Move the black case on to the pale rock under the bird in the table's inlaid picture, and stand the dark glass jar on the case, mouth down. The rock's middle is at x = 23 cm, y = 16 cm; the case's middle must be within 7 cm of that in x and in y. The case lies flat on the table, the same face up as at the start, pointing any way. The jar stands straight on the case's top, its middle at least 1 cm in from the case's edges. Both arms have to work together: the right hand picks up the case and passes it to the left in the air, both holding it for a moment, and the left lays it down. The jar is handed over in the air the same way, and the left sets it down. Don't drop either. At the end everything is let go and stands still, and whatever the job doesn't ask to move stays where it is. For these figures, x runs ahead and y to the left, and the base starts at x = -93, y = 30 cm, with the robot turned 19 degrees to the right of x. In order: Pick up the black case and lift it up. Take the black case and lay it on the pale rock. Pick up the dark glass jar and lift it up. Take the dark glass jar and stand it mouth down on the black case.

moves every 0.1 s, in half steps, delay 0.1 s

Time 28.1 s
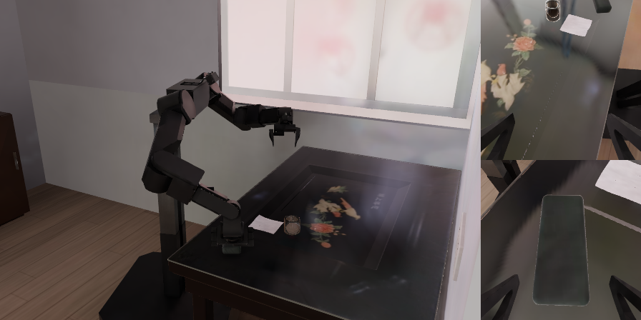C520 R491701587500572570600499501099e438615562 L549655726494571430400501509099e503635812

R495520509
R497508505
R496504501
R494504501
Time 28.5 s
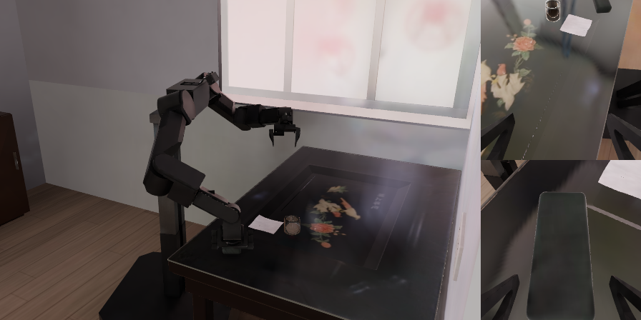C520 R491704588500571570600499501099e438618563 L549655726494571430400501509099e503635812

R494504499
R494504499
R498502498
hold
hold
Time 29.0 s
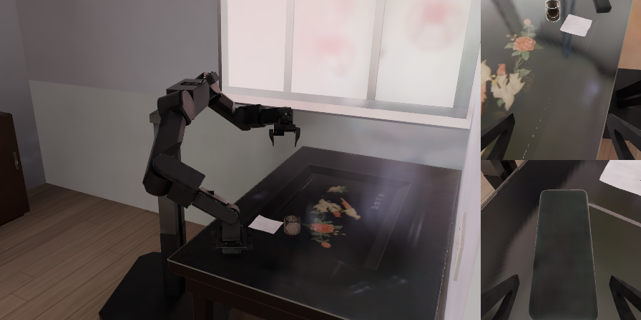C520 R490704588500571570600500500099e438618563 L549655726494571430400501509099e503635812

hold
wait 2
R498498502500500500460
R500498500500500500460
R500498500500500500468
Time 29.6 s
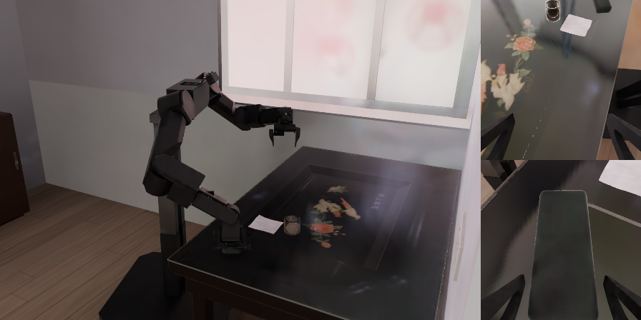C520 R490705588500571570600500500067e438618563 L549655726494571430400501509099e503635812

R500498500500500500488
R500498500500500500488
R500498500500500500488
R500478500
R500458500
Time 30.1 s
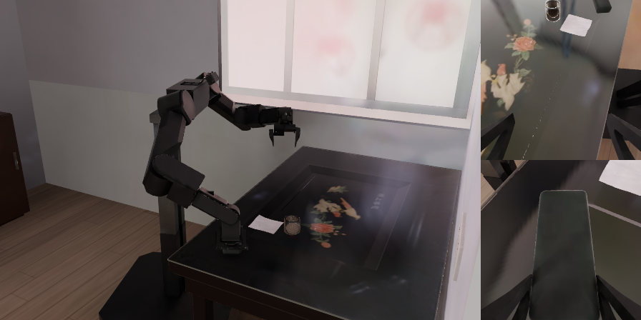C520 R490704588500571570600501499067e437617563 L549655726494571430400501509099e503635812

R507422507
R515396514
R540406554499496494490 Le503484508
R564424588499498492490 Le503482508
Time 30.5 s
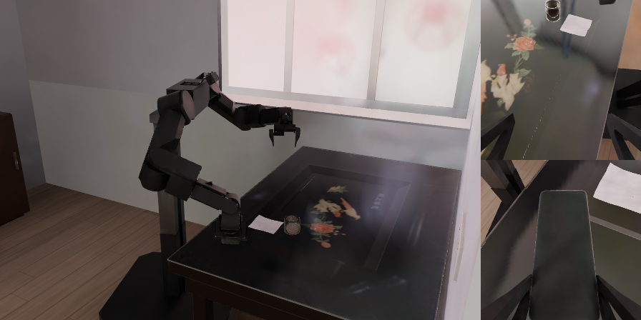C520 R490693590499572569600504497067e435614562 L549655725494570429400500509099e503635812

R582446620506496489490 L503500508
R583462626506496489490e543570523 L503496504
R582468620505498491490e559554522 L502496500
R577468604
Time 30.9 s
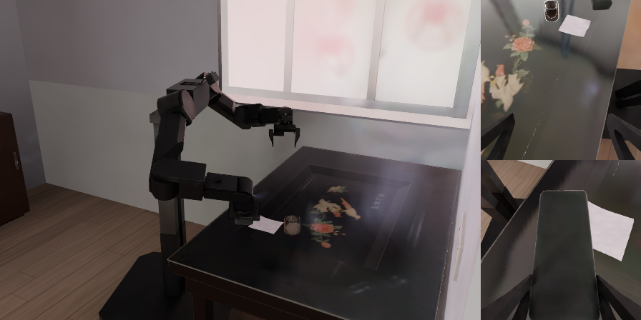C520 R504685611502571570600502496067e440623565 L549655726493571430400500510099e503634813

R573474603502500498490
R569482606
R567482602500500498490 L498510488
R567478606e588504527 L496520474
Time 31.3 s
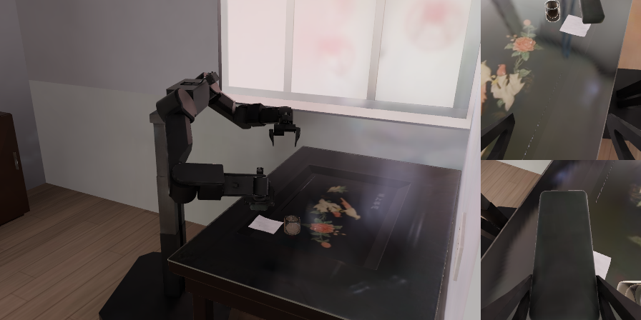C520 R520682634504571570600501493067e457628570 L550655726495572430400502509099e503634812

R566474612502498498490e591508535 L491528461
R565470615502498498490 L489530447
R567470618 L486530454497502505500
R566472612502498498490 L487528462497500505500
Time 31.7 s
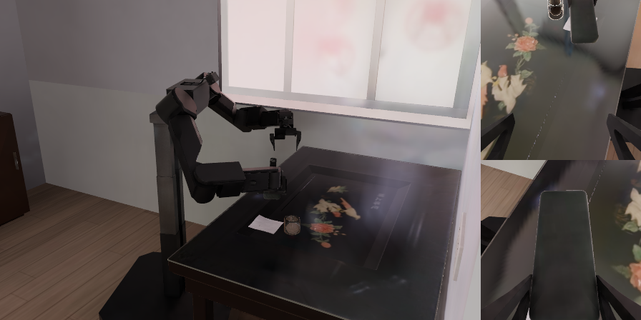C520 R531679652505571570600501491067e471631576 L550659720496572430400503508099e504637809

R564472600 L490518477
R560476585502502498490 L489508486497502505500
R545482557 L494502491
R532484541 L497502492
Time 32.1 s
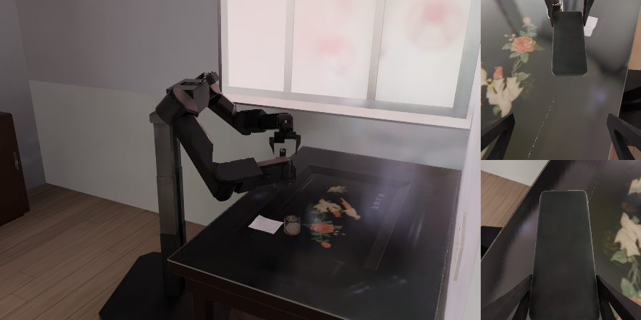C520 R543676672506571570600501491067e485635586 L549662718496572430400502508099e505640807

R517486517 L495502493
R511486504 L495502493
R506488499 L495500493
R506490499 L497500494
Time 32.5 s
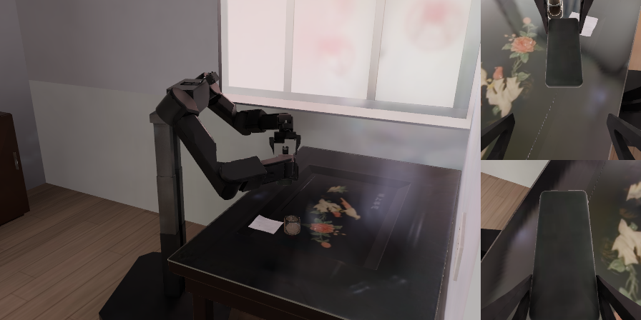C520 R545676676506571570600501491067e489635590 L549662717496572430400502508099e504640807

R506490499 L495502497
R506490497 L498500500
R504494497
R502496498
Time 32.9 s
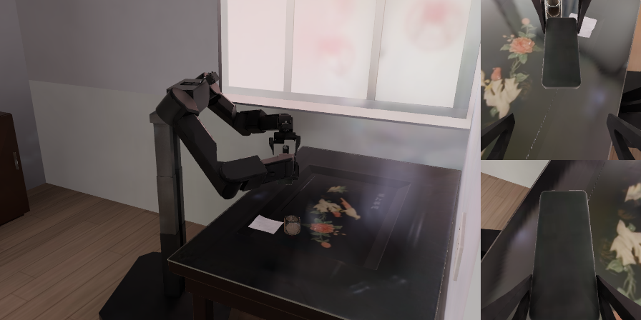C520 R546675676506571570600500491067e489635590 L549662717495571430400501508099e505641806

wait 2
L499508482
L498516464
L495534436
L490546420
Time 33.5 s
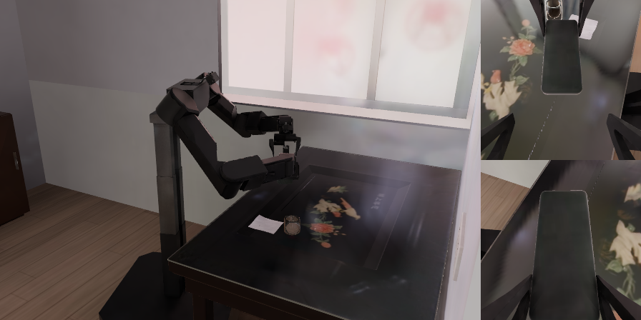C520 R546675676506571570600500491067e490635590 L549665711496571430400502508099e506645802

L489546425
L489540439
L497530462
L497524472
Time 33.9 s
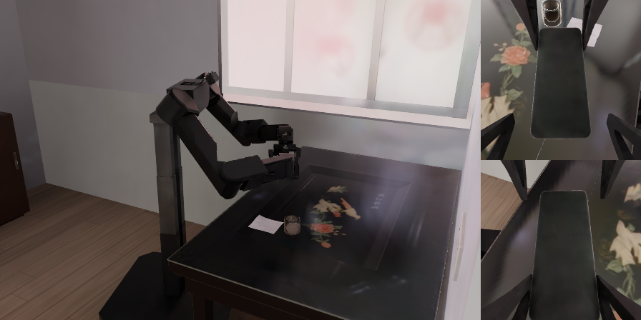C520 R546674676506571570600500491067e490635590 L547672698495570429400501509099e507651793

L500514486
L499508496
L502504502
L502502502
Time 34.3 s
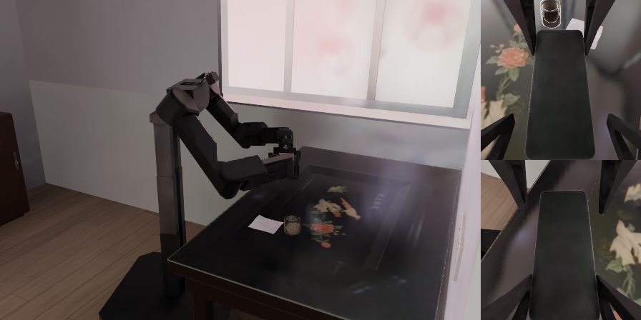C520 R546674676506571570600500491067e490635590 L547674696494570429400501509099e507653790

L502502502
hold
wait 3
L500500502502500500460
L500500502502500500460
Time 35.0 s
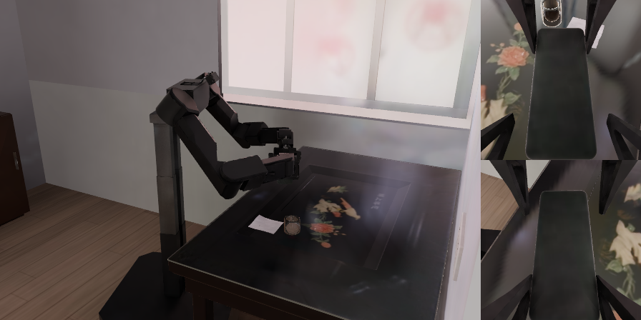C520 R546674676506571570600500491067e490635590 L547674696495571430400501508092e507653790

L500498500500500500469
L500496500500500500489
L500496502500500500489
L500496500500500500489
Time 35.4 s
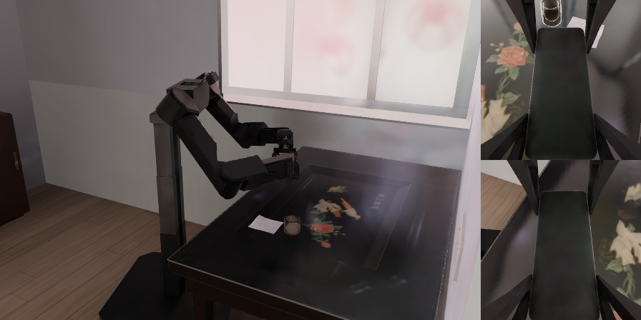C520 R546675676506571570600500491067e490635590 L547674696495571430400501508066e507653790

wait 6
R500500500500500500534
R500500500500500500534
R500500500500500500526 L500496500
R500500500498500500507 L500496498
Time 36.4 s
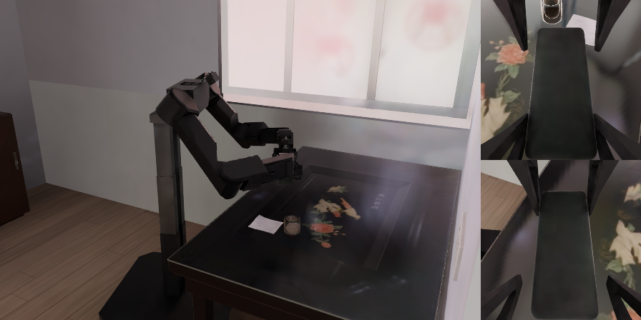C520 R546675676506571571600500491098e490634590 L547675696495572430400500508066e507653790

hold
hold
hold
R495494483 L502498524
R494488463 L504496546
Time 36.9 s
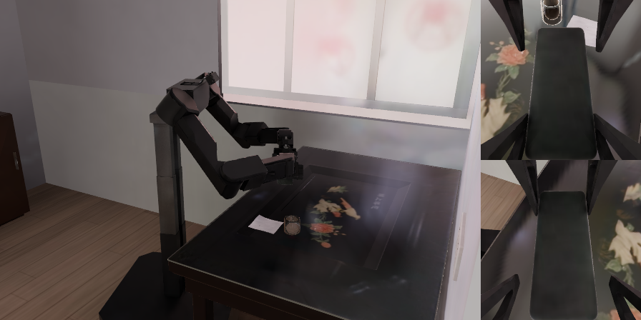C520 R546674675506570571600501491099e488633588 L547674696494571430400501509066e506653792

R493484424498514500500 L527506576500486500490
R491480402496528501500 L553516592500474500490
R478486406496540503500 L577536560502456502490
R465504427497548507500 L594546518502442502490
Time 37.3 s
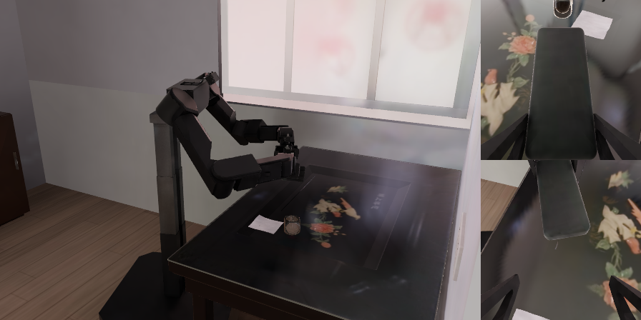C520 R547671660517572567597500476099e481630581 L554676709504571430400502497066e503652796

R453510451497548507500 L591542476496442503490
R456504459497548505500 L584540457494444501490
R461498460496546503500 L587540463494444501490
R463502460497546505500 L588542469494444503490
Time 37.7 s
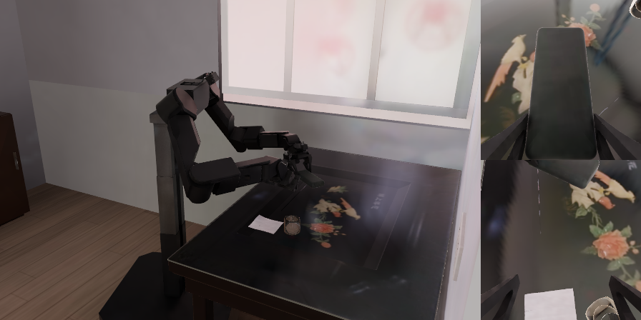C520 R543673646538575554580503440099e464630572 L574685707533571438411503455066e501660788

R464504455495548505500 L575560473496452503490
R466504455495548505500e442516496 L558574472497462505490
R466502457494548503500e447520499 L528574487501478506490
R469502459496548503500 L507564495501494506490
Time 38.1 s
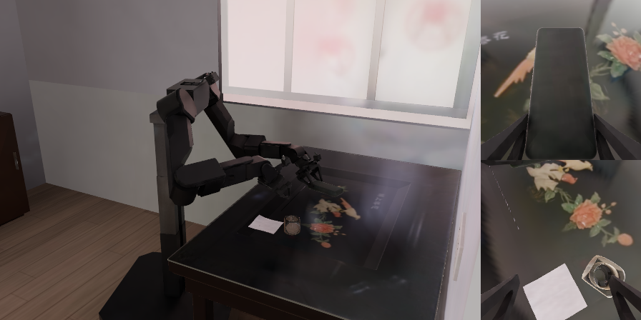C520 R539674634552579533550503414099e453631570 L587697702551570449429501430066e501665775

R468502457495548505500 L502542502
R471504452495550505500 L501536504
R486522466496540503500 L500518500
R502540477498530502500 L499506496
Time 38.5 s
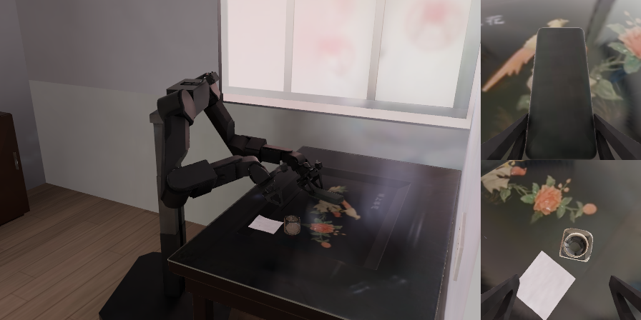C520 R534675622557581508514500401099e448635571 L588704703551570450430500428066e501666773

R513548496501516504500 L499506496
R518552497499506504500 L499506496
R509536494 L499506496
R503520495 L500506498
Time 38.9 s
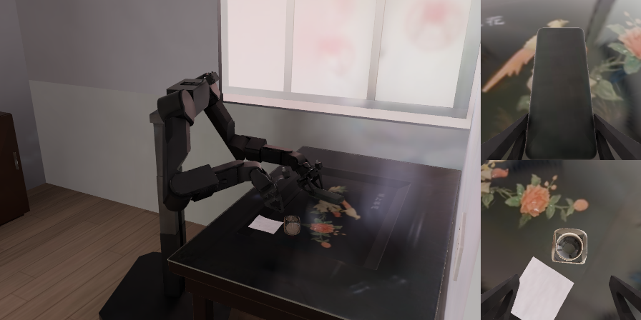C520 R537682620557582503505500400099e449639573 L588704703551570450430500429066e501666773

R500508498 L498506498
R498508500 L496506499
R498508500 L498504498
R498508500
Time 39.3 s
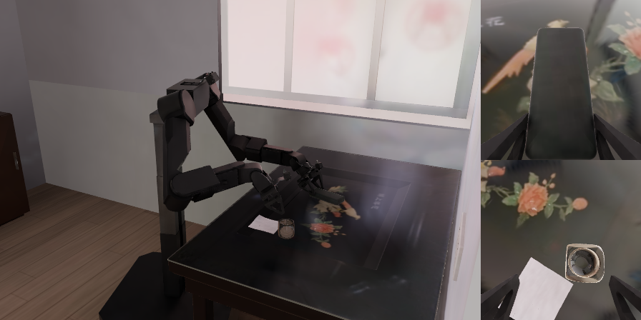C520 R537682620557582502505500400099e449640574 L589704702551570450430500429066e502666772

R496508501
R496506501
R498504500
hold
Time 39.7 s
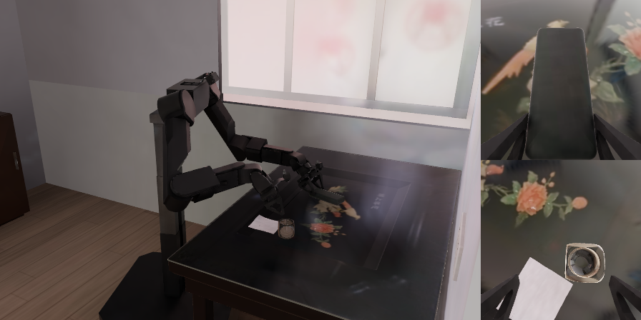C520 R537683620557582502504499400099e449640574 L589704702551570450430500429066e502666772

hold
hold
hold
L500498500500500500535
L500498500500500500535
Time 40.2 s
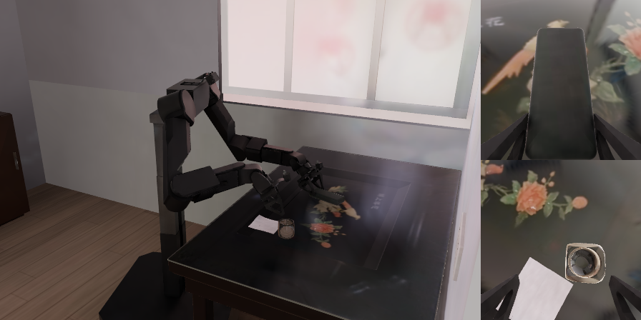C520 R537684620557582502504499400099e449641574 L589705702551570450430500429074e502666772

L500496500500500498526
L500492500500500498507
L500492500
L500492498
